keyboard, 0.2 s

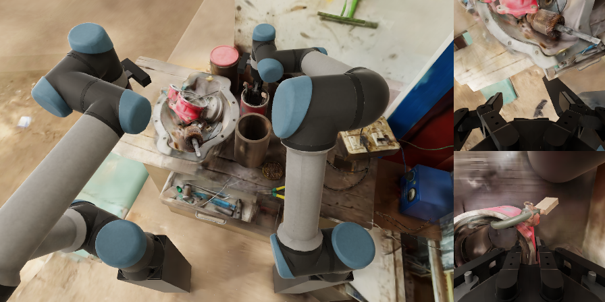R 125 881 791, 2 100 -1, 30 0 95, 14. L -281 657 486, 0 100 3, 73 2 -68, 85. Camera 964, 0 87 50, 100 0 0

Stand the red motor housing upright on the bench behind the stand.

R> f4 x14
